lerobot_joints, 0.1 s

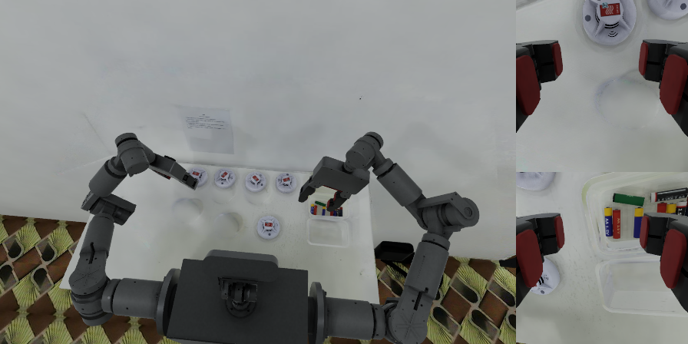R joints 11 67 14 -72 -79 -100 -119, 484 -247 83, 3 20 -98, -15 -97 -20, 106. L joints -153 -72 129 -105 -54 120 -38, 526 333 98, 28 -12 -95, -38 -93 1, 106. Camera -135 -40 1271, 53 4 -85, 9 -100 1
{"right_j1.pos": 11.2, "right_j2.pos": 67.0, "right_j3.pos": 13.7, "right_j4.pos": -72.1, "right_j5.pos": -79.3, "right_j6.pos": -99.9, "right_j7.pos": -118.9, "right_grip.pos": 100, "left_j1.pos": -152.9, "left_j2.pos": -71.8, "left_j3.pos": 129.1, "left_j4.pos": -105.2, "left_j5.pos": -54.4, "left_j6.pos": 120.3, "left_j7.pos": -38.3, "left_grip.pos": 100}

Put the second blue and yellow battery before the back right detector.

{"right_j1.pos": 12.0, "right_j2.pos": 69.0, "right_j3.pos": 13.0, "right_j4.pos": -70.0, "right_j5.pos": -80.2, "right_j6.pos": -102.0, "right_j7.pos": -119.1, "right_grip.pos": 100, "left_j1.pos": -152.9, "left_j2.pos": -71.8, "left_j3.pos": 129.1, "left_j4.pos": -105.2, "left_j5.pos": -54.4, "left_j6.pos": 120.3, "left_j7.pos": -38.3, "left_grip.pos": 100}
